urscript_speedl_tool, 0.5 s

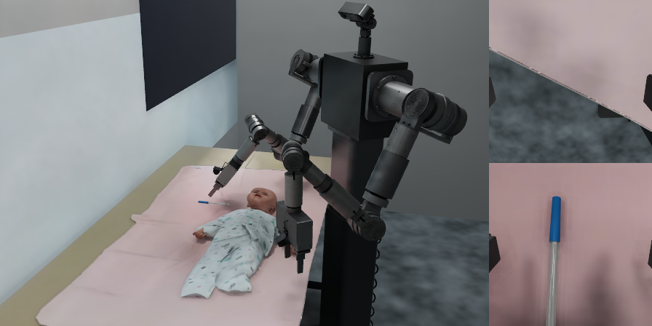R -118 812 1927, -59 80 12, 21 1 98, 80. L 139 776 1323, 3 100 0, -32 1 95, 80. Camera 870, 0 34 94, 100 0 0

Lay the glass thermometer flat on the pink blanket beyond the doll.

speedl(in_tool([-0.009, -0.010, 0.012, -0.03, 0.00, 0.02]), a=5) # right
rq_move(0) # right
speedl(in_tool([0.000, 0.000, 0.000, 0.00, 0.00, 0.00]), a=5) # left
rq_move(0) # left
